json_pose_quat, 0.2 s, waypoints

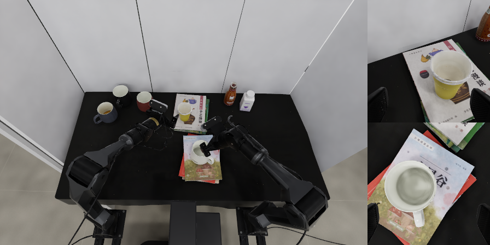R 265 -132 184, 34 22 -92, 54 -84 0, 99. L 436 55 156, 75 -44 -49, -50 -86 0, 88. Camera -117 3 970, 52 -2 -85, -2 -100 1
{"right": {"position": [0.265, -0.132, 0.184], "rotation": [0.057, -0.940, -0.274, -0.197], "gripper": 0.099}, "left": {"position": [0.436, 0.055, 0.156], "rotation": [0.134, 0.833, -0.224, 0.489], "gripper": 0.088}}

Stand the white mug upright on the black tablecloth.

{"right": {"position": [0.271, -0.117, 0.179], "rotation": [0.061, -0.935, -0.292, -0.194]}, "left": {"position": [0.445, 0.038, 0.148], "rotation": [0.144, 0.823, -0.227, 0.500], "gripper": 0.087}}
